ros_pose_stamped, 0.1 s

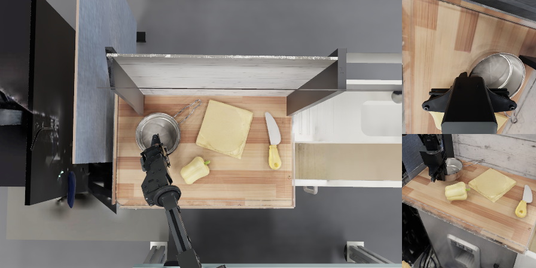R 330 145 29, 13 1 -99, 97 22 13, 5. Camera 323 63 1051, 5 0 -100, 2 -100 0
pose: {position: {x: 0.3304, y: 0.1445, z: 0.0289}, orientation: {x: 0.621, y: 0.781, z: 0.044, w: 0.045}}
gripper: {position: 0.0045}

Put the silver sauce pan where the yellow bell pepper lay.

pose: {position: {x: 0.3351, y: 0.1447, z: 0.0256}, orientation: {x: 0.624, y: 0.778, z: 0.049, w: 0.049}}
gripper: {position: 0.0000}
